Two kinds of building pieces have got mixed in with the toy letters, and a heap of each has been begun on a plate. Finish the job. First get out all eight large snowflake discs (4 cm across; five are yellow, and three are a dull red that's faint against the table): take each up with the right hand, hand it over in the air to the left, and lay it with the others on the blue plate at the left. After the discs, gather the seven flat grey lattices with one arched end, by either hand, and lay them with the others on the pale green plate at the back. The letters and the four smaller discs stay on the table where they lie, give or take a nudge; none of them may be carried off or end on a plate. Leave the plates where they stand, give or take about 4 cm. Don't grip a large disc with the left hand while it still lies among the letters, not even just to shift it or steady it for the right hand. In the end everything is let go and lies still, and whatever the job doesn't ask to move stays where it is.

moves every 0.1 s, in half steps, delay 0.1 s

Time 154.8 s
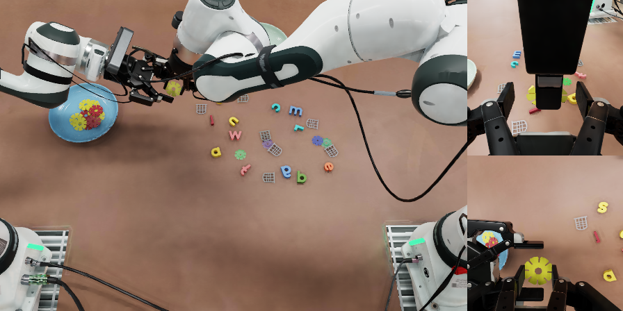C566 R469730403467594508592534479040e590626345 L473730402592534480479500402070e342630361

hold
hold
hold
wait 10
L496500498500500500460
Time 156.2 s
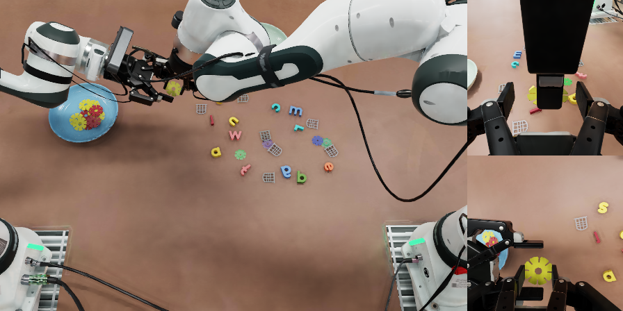C566 R469730403467594508592534479040e590626346 L473730403592534480479500402070e342630361

L498500497500500500460
L498500497500500500460
L498500497500502500460
R500498496 L499500498501500502460
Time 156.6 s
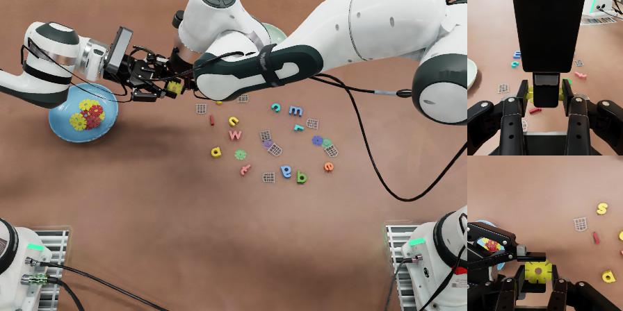C566 R470730403467594508592534479040e590626346 L473730402592534480479500402040e342630361

R500500496 L499500498501502502460
R500500496 L499500498501502502460
R500500496
R500500496
R500500496
hold
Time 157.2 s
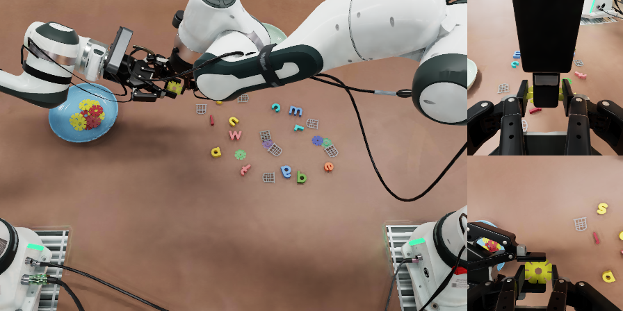C566 R470730403467594508592534479040e590626346 L473730402592534480479500402040e342630361

R500500496500500500514
R500500496500500500513
R501500497500500500513
R502500499500500500508
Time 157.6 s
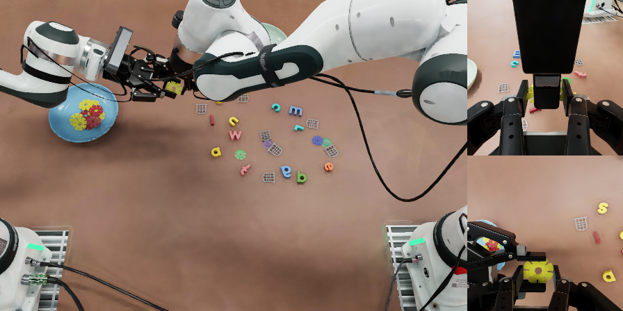C566 R469730403467594508592534479045e590626346 L473730402592535480478500402040e343629361

R504500507
R506498510
R506498510
R506498510
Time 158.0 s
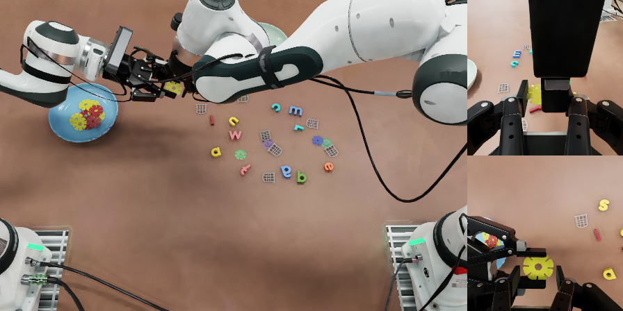C566 R469730402467594507592534480053e590626346 L473729402592535480478500402040e343629360

R504498507
R502498503
hold
R516498495 L492510502
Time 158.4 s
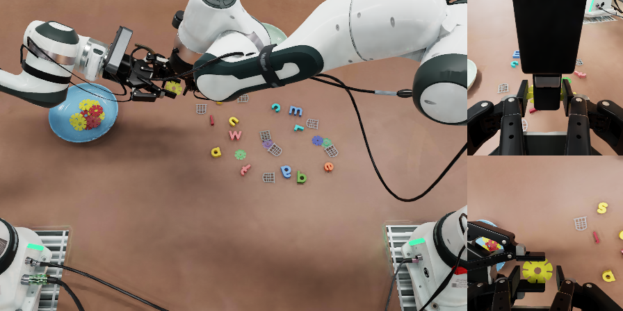C566 R470730403467594508592534479053e590626346 L473729402592535480478500402040e343629360

R533498492500498500500 L482518506
R561500485501494497500 L467528508
R581502480500490496500 L456532508499500503490
R597502475500486493500 L448530510502500503490
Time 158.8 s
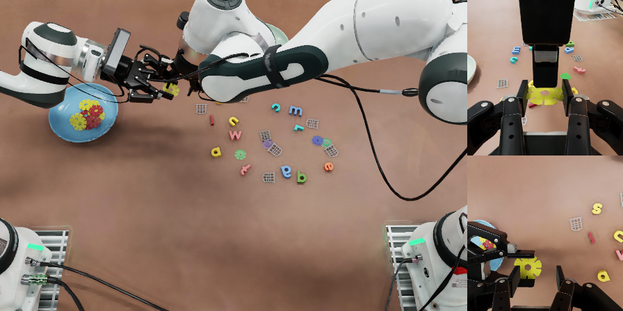C566 R474730402468594508592533480053e592624345 L470732403591536479478500402040e342630361

R601504470500482493500 L443526510502498503490
R600506469500480493491 L438522509503500505490
R597508468500480493491 L434522506503500505490
R595510467500480493491 L429522502504500507490
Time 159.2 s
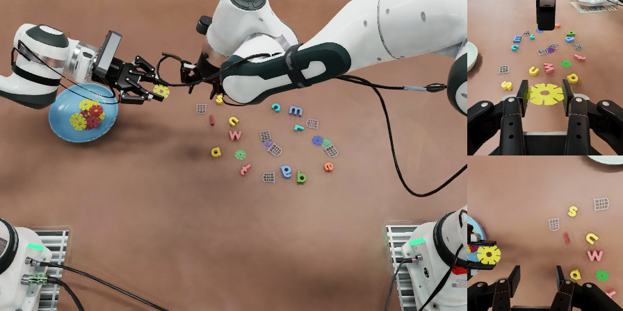C566 R487731400471595506594530486053e598618342 L464736405591537480479499402040e341630360

R593510468501480495500 L430522500502500508490
R591510469501480495500 L428522496503502510490
R592510471503480494500 L429522493503502510490
R590508472503480494500 L428522492503502510490
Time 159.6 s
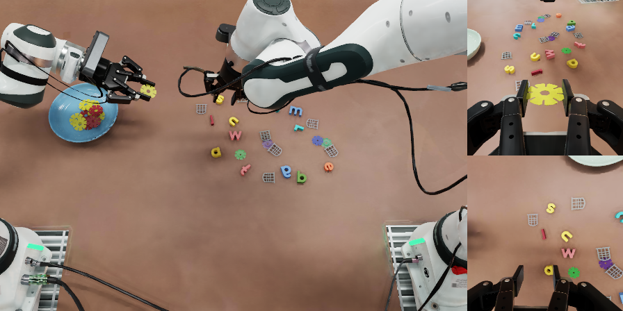C566 R503735396475597503597525496044e606612338 L453740407589540481479500402040e338629358

R588508471503480494500 L429522491502502511490
R588508471501480495500 L429522491502502511490
R586508472501480495500 L429520491502502511490
R587510474503480494500 L429520491501500509490
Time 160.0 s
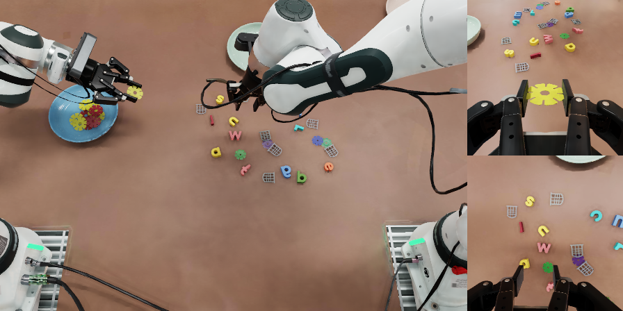C566 R517738392479598501598521505044e611609333 L444743408588544481479500402040e338627355

R586510477503480494500 L431520490501500509490
R583510476503480494500 L431522490501500509490
R583510476503480494500 L431522490501502509490
R582510477504480495500 L433524489501502509490
